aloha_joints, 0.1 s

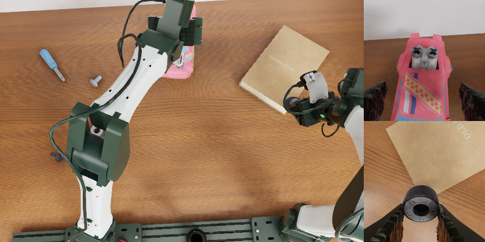R joints -23 89 51 -32 -27 -36, 325 -301 92, 47 30 -83, 35 -93 -14, 43. L joints -26 123 105 -25 -14 -14, 546 23 184, 75 -10 -66, -12 -99 2, 91. Camera 16 28 886, 33 -1 -94, -5 -100 -1
[-0.461, 2.152, 1.831, -0.436, -0.239, -0.244, 0.98, -0.407, 1.558, 0.882, -0.551, -0.471, -0.633, 0.46]

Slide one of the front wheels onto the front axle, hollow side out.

[-0.461, 2.152, 1.831, -0.436, -0.239, -0.244, 0.98, -0.346, 1.581, 0.883, -0.499, -0.592, -0.662, 0.35]
